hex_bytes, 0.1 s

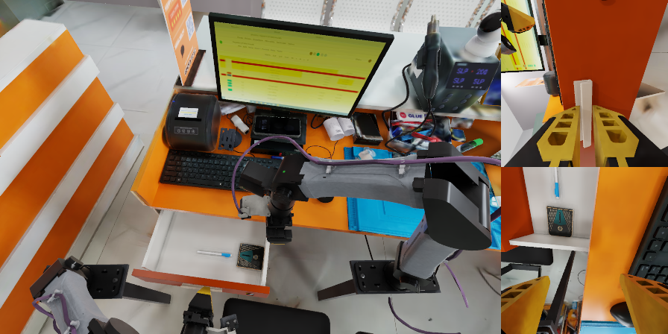R 72 654 232, -4 100 2, 0 -2 100, 93. L -114 753 58, 16 28 95, -3 96 -28, 12. Camera 707, 1 86 52, 100 -1 0

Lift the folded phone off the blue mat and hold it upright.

6B48487DE7DE8097FD000800800800800800800FFF
